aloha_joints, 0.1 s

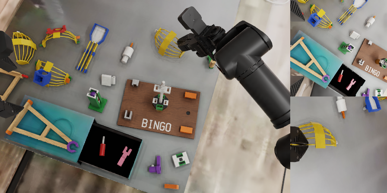R joints -68 -24 59 -69 -36 60 24, 679 -92 81, 44 34 -83, 74 -66 12, 3. L joints -113 77 -94 -107 17 49 -92, 435 363 272, 7 -25 -97, -96 -27 0, 108. Camera 154 42 1013, 33 0 -94, -1 -100 0
[-1.973, 1.346, -1.647, -1.867, 0.302, 0.850, -1.601, 1.00, -1.181, -0.425, 1.024, -1.205, -0.630, 1.045, 0.418, 0.02]

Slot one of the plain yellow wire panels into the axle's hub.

[-1.973, 1.346, -1.647, -1.867, 0.302, 0.850, -1.601, 1.00, -1.192, -0.439, 1.039, -1.223, -0.598, 1.017, 0.425, 0.00]
